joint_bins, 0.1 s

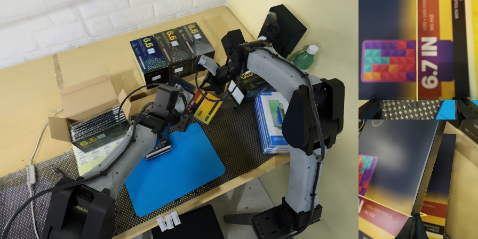R joints 0 127 108 -54 -36 -45, 491 -201 92, 23 59 -77, 79 -57 -20, 0. L joints -41 128 99 -19 8 8, 428 -102 71, 41 -54 -74, -79 -61 0, 66. Camera 107 16 701, 42 -14 -90, -32 -95 0

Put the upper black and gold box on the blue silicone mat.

129 116 110 139 130 136 0 128 124 120 129 132 132 167
